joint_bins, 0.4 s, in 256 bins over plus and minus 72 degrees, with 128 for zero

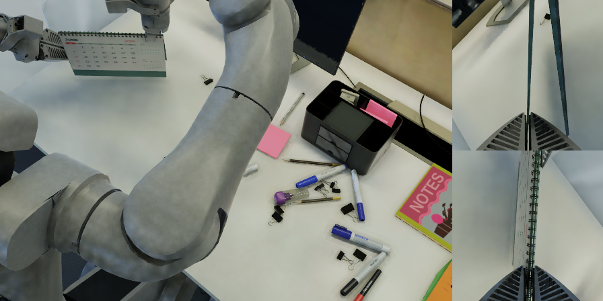R joints 39 -2 -116 -81 45 -28 39, 556 199 227, 25 33 -91, 77 51 39, 8. L joints 119 84 -21 -91 -32 -10 -30, 508 416 106, 63 -40 -67, -77 -47 -43, 3. Camera -159 -395 1074, 50 27 -82, 48 -88 1

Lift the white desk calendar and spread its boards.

120 125 124 145 111 160 127 10 128 118 125 105 136 155 153 0
